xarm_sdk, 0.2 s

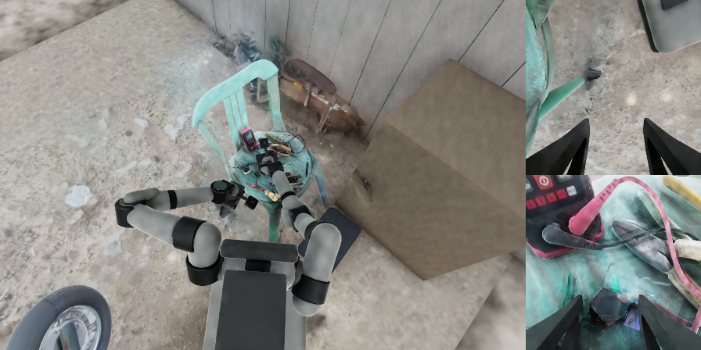R 628 34 15, 67 26 -70, 37 -93 0, 44. L 316 135 133, 0 -1 -100, -93 36 0, 43. Camera -173 -9 1319, 47 2 -88, 9 -100 2
right.set_servo_cartesian([627.9, 33.7, 14.6, -179.9, -45.8, 21.5])
right.set_gripper_position(412)
left.set_servo_cartesian([315.8, 135.3, 133.3, -179.7, -0.5, -111.3])
left.set_gripper_position(408)

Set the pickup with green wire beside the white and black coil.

right.set_servo_cartesian([627.9, 33.9, 13.8, -180.5, -45.7, 22.0])
right.set_gripper_position(356)
left.set_servo_cartesian([315.9, 135.5, 133.4, -179.7, -0.4, -111.3])
left.set_gripper_position(411)
